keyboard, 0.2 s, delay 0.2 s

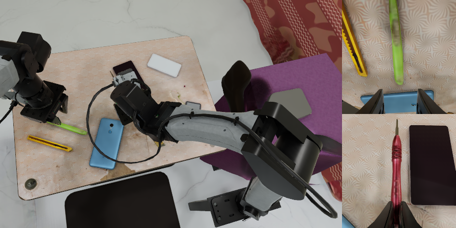R -44 662 305, -36 71 61, 86 0 51, 8. L -219 649 236, 18 98 -11, 32 5 95, 33. Camera 728, 13 92 37, 99 -14 0

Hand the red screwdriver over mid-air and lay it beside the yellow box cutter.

R> a8 r12 s41 q14 x8 L> d20 r9 s3 e1 z6
